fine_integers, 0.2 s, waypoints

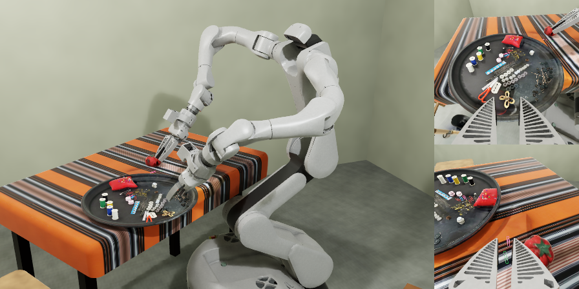R 547 -203 69, 64 13 -75, 20 -98 0, 28. L 603 250 101, 29 -60 -74, -90 -44 0, 47. Camera 985 1677 826, -33 -88 -34, -94 35 0
54661,-20278,6918,-28648,-2879,-10733,2848,60305,25003,10115,22238,-13912,8542,4703

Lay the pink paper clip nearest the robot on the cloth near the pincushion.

51501,-20157,9918,-28512,-2988,-10915,5048,60251,24977,10046,22131,-13990,8503,4844
